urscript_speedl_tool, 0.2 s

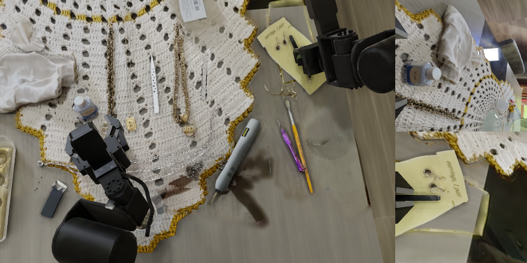R 235 882 420, -18 86 47, 94 0 35, 10. L -218 836 228, -45 51 73, 85 0 52, 74. Camera 909, 0 97 26, 100 0 0

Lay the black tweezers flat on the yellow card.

speedl(in_tool([-0.002, 0.001, -0.001, -0.02, 0.00, 0.00]), a=5) # right
rq_move(194) # right
speedl(in_tool([0.006, 0.028, 0.019, 0.10, 0.04, -0.03]), a=5) # left
rq_move(84) # left
